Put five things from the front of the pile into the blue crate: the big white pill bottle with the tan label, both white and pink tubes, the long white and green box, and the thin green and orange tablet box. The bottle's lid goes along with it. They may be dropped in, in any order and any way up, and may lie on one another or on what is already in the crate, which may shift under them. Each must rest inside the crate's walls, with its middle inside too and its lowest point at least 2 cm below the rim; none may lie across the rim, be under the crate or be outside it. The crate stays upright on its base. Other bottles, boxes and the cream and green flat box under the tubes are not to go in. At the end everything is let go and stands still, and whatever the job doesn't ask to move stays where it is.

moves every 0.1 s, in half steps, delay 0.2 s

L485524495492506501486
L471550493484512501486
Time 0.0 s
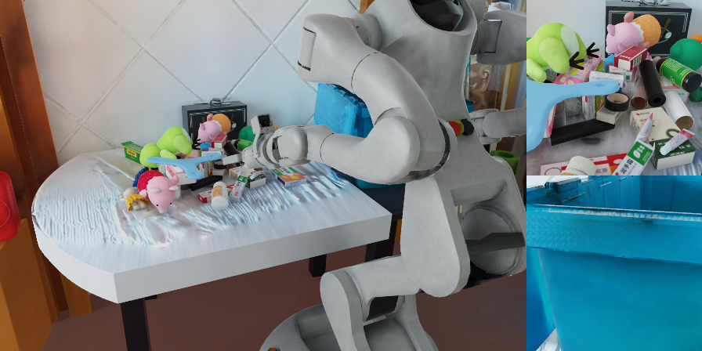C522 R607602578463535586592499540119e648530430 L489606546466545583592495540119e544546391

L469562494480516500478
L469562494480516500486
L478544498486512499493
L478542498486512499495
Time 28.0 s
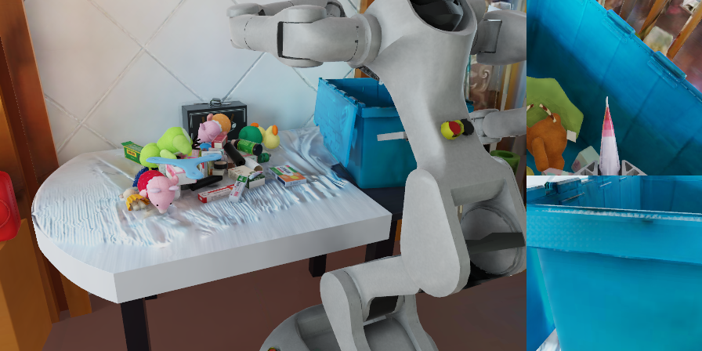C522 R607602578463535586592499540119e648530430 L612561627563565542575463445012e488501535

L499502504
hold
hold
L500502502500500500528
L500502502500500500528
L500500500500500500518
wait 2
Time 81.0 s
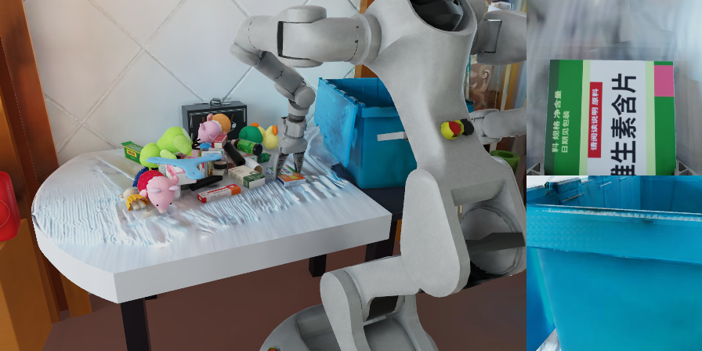C522 R607602578463535586592499540119e648530430 L526654619491598518590500543081e498512541

L501476504
L501454506
L501426504500502498490
L504414503
L505394505503506496490
L511384506503508494490e459442470
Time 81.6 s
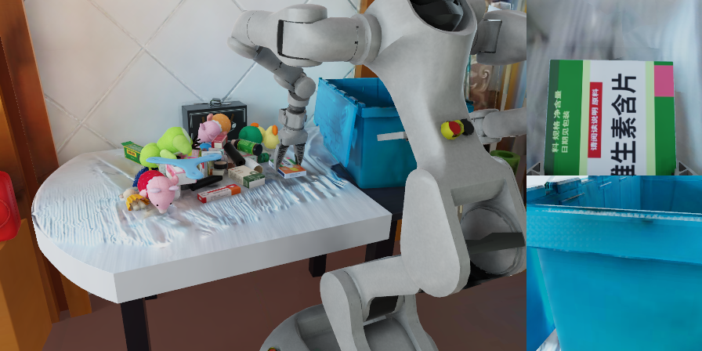C522 R607602578463535586592499540119e648530430 L526644621492598519591499542081e495506540

L515378505506510491490e455442465
L516384501506510491490
L524382502508514489490
L530380505508516487490
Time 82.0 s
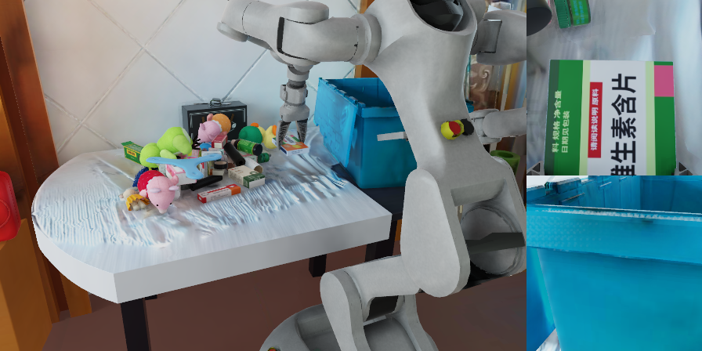C522 R607602578463535586592499540119e648530430 L530621622498597523593494536081e489495534

L536384503509516485490
L542384504511516486490
L549388501513518484490
L553390501513520482490
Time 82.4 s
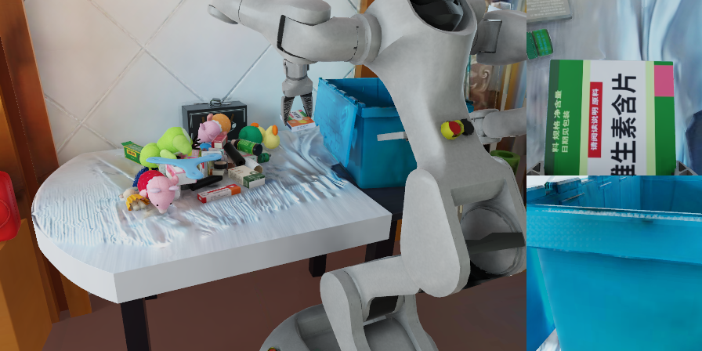C522 R607602578463535586592499540119e648530430 L537598624509595529595483525081e483485527

L557396502513522482490
L560400503513522482490
L568406504515522482490
L574410507515522482490
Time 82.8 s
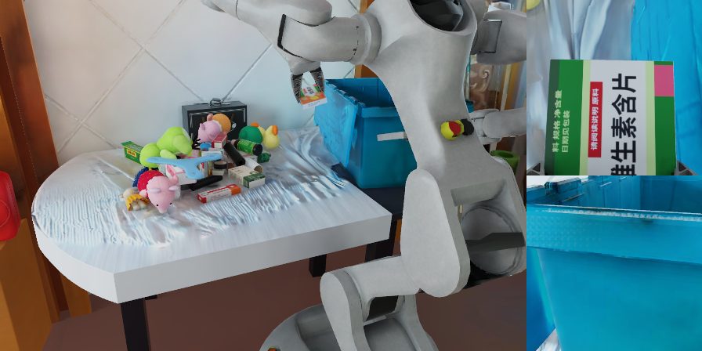C522 R607602578463535586592499540119e648530430 L549576624526590536595469509081e480479521

L584422505515522482490e490516500
L588430506516522481490e490526508
L581466501509518483490
L571480503508514487490
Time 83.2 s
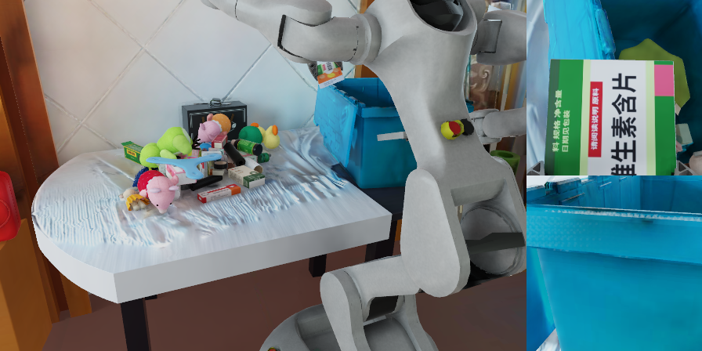C522 R607602578463535586592499540119e648530430 L566556626543580541590457490081e478478519

L568480504508514489490
L572486505508512489490
L574494507508510489490e509536528
L574498505506510489490e511540528
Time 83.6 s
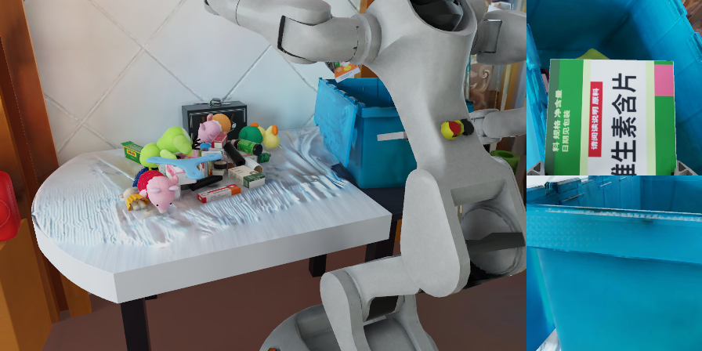C522 R607602578463535586592499540119e648530430 L581549627554573542584450478081e479481522

L575516503504508491490
L574516507505506493490
L570514505505506493490
L549510501503506496490
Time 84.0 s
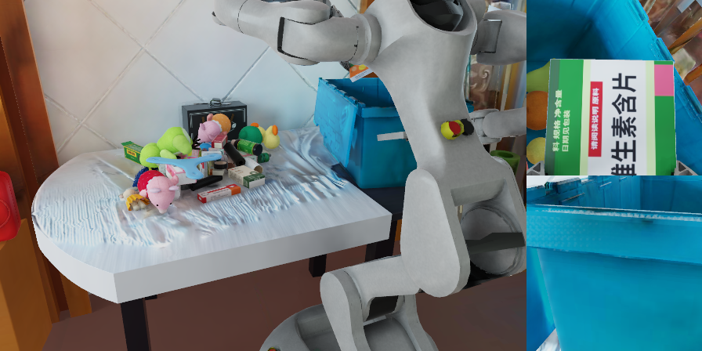C522 R607602578463535586592499540119e648530430 L594548629561567542579446471081e481487527

L538512501500504498490
L534514504500502498490e513524517
L534516502e511526516
L526518503500500498490
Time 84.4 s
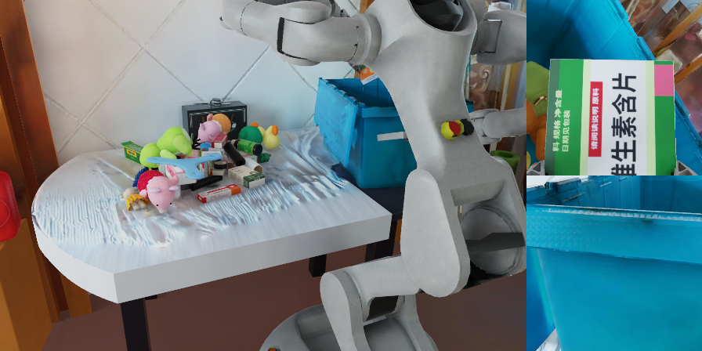C522 R607602578463535586592499540119e648530430 L604550630564564542577445467081e485490531

L522512504
L518508501
L516508499
L512508502500500498490
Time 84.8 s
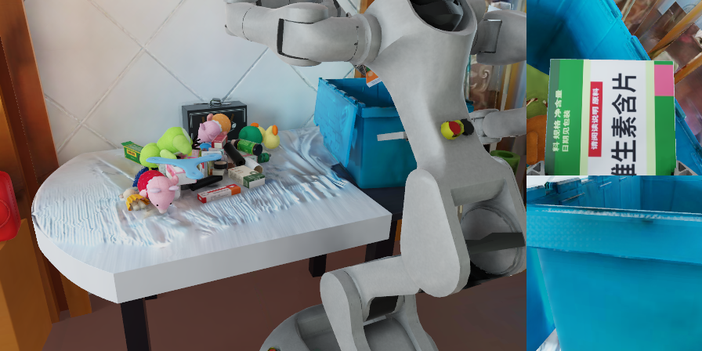C522 R607602578463535586592499540119e648530430 L609552630565563542576444467081e487493533

L510508502
L510508500
L513508498
L510506500
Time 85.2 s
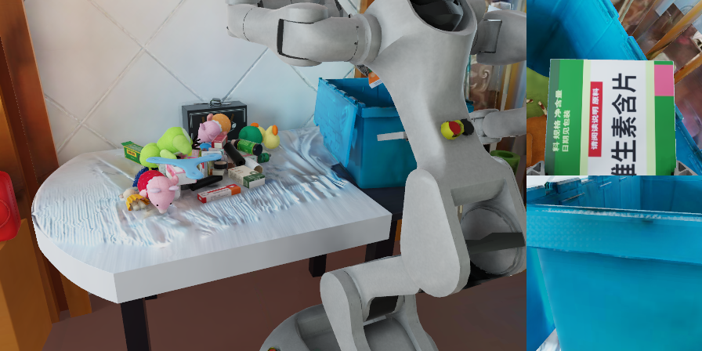C522 R607602578463535586592499540119e648530430 L611553631565562543576444466081e488494534

L504504501
hold
hold
hold
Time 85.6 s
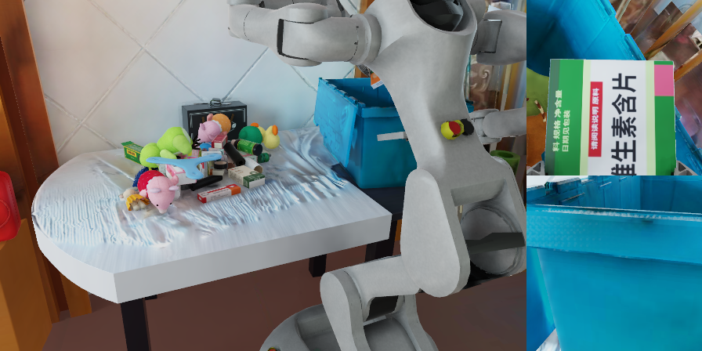C522 R607602578463535586592499540119e648530430 L612553631566562542575444466081e489494534

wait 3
L502500500500500500529
L502500500500500500529
L500500500500500500520
hold
hold
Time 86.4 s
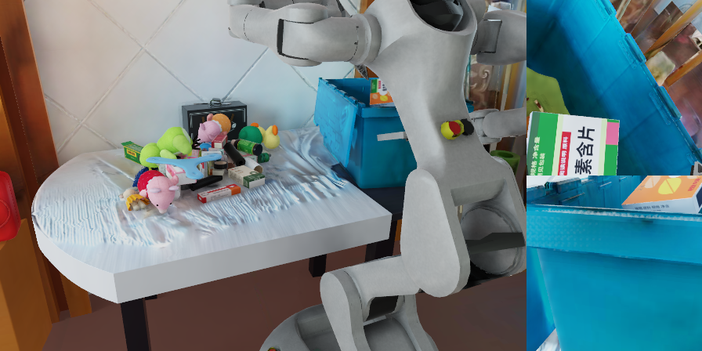C522 R607602578463535586592499540119e648530430 L612554631566562542575444466106e489495535

hold
hold
L477468484500500500507
L453434467500500500507
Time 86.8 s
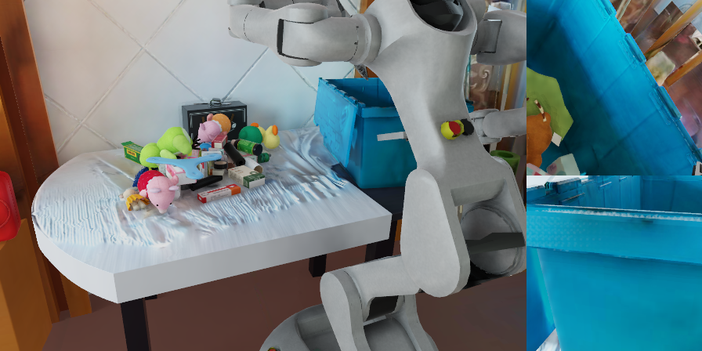C522 R607602578463535586592499540119e648530430 L612554631566562542575444466107e488494534

L440414459500500500509
L437416458500500500507
L460448472e469490472
L484480489e487504492
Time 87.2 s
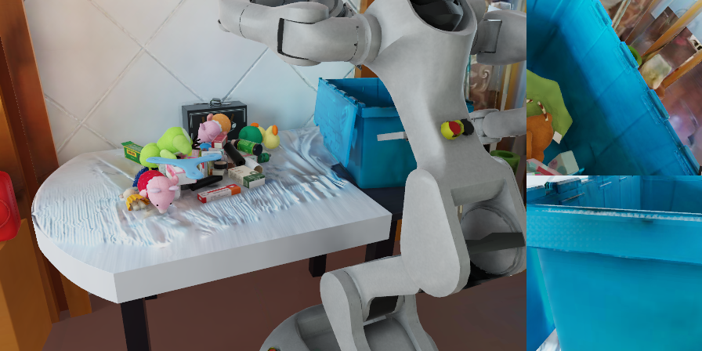C522 R607602578463535586592499540119e648530430 L604542625566562543575443466116e482490529

L501506492
L501504494
L501502494
L501502494
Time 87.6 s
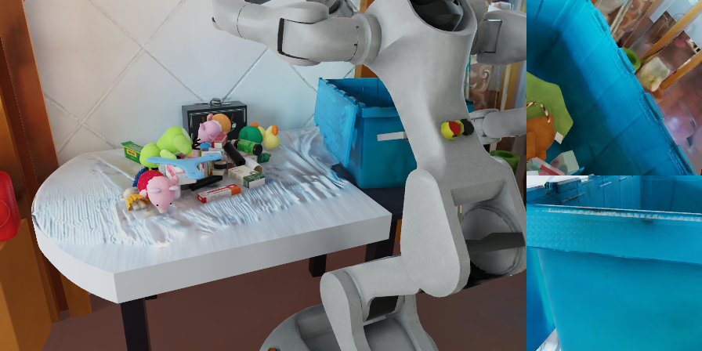C522 R607602578463535586592499540119e648530430 L600537623566562543575443466118e478489526

L501502494
L501502494
L501500494
L503500496
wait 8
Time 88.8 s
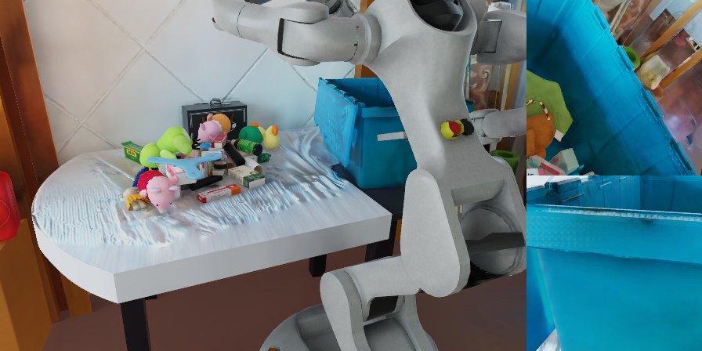C522 R607602578463535586592499540119e648530430 L601537623566562543575443466118e479489526

hold
hold
hold
hold
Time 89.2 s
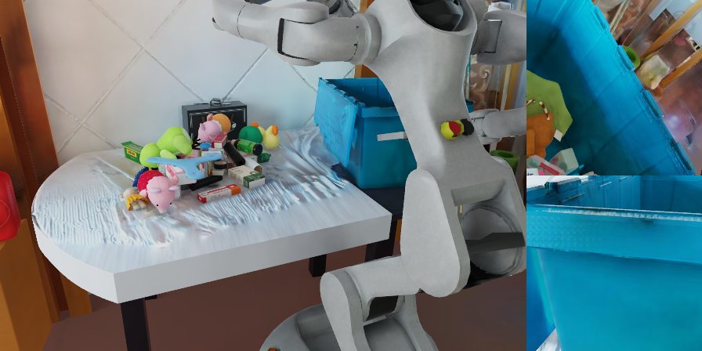C522 R607602578463535586592499540119e648530430 L601537623566562542575443466118e479489526

hold
hold
hold
hold
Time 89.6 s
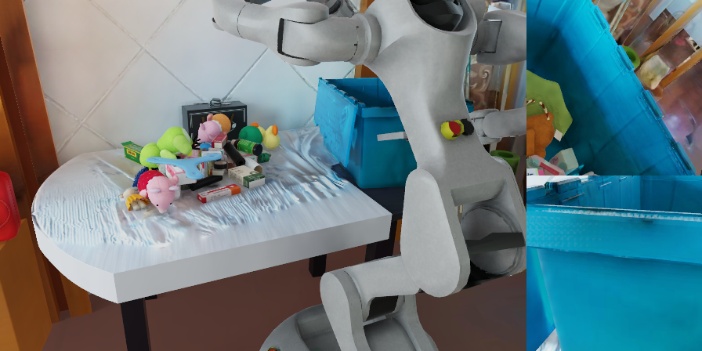C522 R607602578463535586592499540119e648530430 L601537623566562542575443466118e479489526

hold
hold
hold
hold
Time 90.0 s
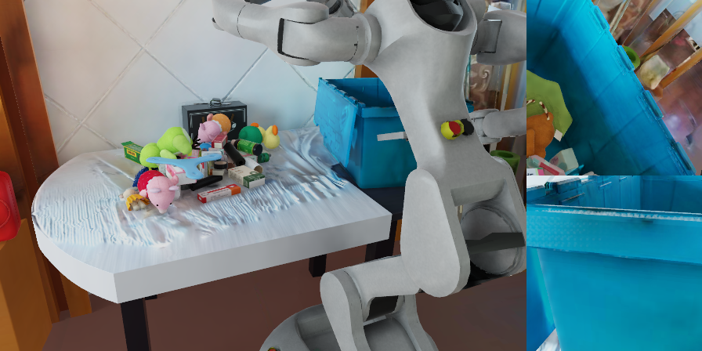C522 R607602578463535586592499540119e648530430 L601537623566562542575443466118e479489526

done
